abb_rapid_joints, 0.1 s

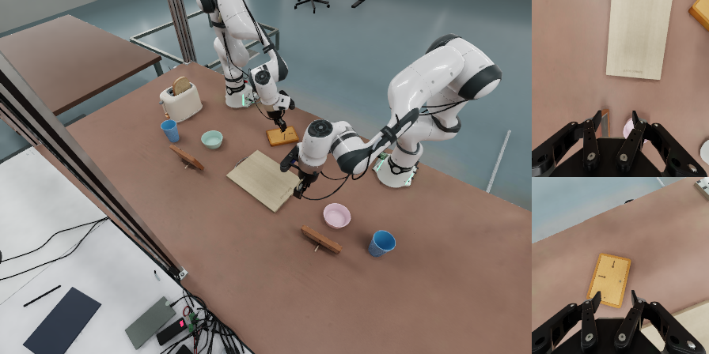R joints -14 11 78 -142 13 141 -101, 141 -81 126, -30 10 -95, 40 92 -2, 65. L joints 34 9 -65 -126 7 129 55, 473 262 204, -2 -6 -100, -100 -2 2, 66. Camera 1017 493 1056, -48 -37 -80, -60 80 -1
T_ROB_R: MoveAbsJ [-13.6,10.7,78.0,-141.6,12.9,140.7,-101.2], vmax, fine, tool0;
T_ROB_R: g_MoveTo 64.9;
T_ROB_L: MoveAbsJ [34.1,8.9,-64.5,-125.5,6.9,129.0,55.3], vmax, fine, tool0;
T_ROB_L: g_MoveTo 66.3;

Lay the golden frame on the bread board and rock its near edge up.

T_ROB_R: MoveAbsJ [-10.3,12.3,75.3,-141.6,10.8,143.3,-99.9], vmax, fine, tool0;
T_ROB_R: g_MoveTo 64.3;
T_ROB_L: g_MoveTo 65.8;
